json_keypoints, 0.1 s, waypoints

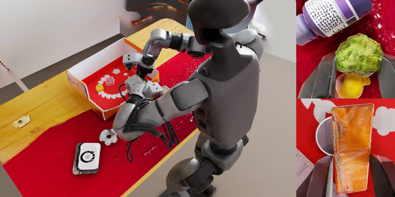R 320 49 48, 21 29 -93, 75 -66 -4, 27. L 203 124 17, -4 -18 -98, -99 17 1, 30. Camera -285 519 860, 48 -41 -77, -66 -75 0
{"right": {"points": [295.1, 14.7, 160.6, 302.3, 64.9, 49.3, 337.6, 33.6, 47.5]}, "left": {"points": [207.8, 145.7, 135.0, 178.6, 128.0, 17.3, 228.1, 119.6, 17.0]}}

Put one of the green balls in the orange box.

{"right": {"points": [297.2, 10.6, 143.6, 316.9, 46.1, 30.2, 331.3, 32.3, 30.2]}, "left": {"points": [207.0, 144.2, 134.5, 192.5, 124.0, 16.7, 212.2, 120.5, 16.6]}}
